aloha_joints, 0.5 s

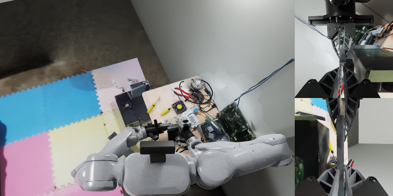R joints -11 -13 -65 -134 -6 41 -41, 274 -171 177, 81 31 -51, 50 11 86, 4. L joints 93 -61 -43 -94 48 -34 3, 270 -116 172, 27 -96 -2, -49 -12 -86, 4. Camera -20 43 1268, 40 -2 -92, -2 -100 2
[1.631, -1.057, -0.751, -1.643, 0.840, -0.593, 0.058, 0.05, -0.197, -0.233, -1.127, -2.342, -0.107, 0.717, -0.708, 0.05]

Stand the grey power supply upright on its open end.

[1.605, -1.034, -0.721, -1.624, 1.156, -0.611, 0.262, 0.00, -0.663, -0.429, -0.908, -2.146, 0.082, 0.797, -1.316, 0.00]
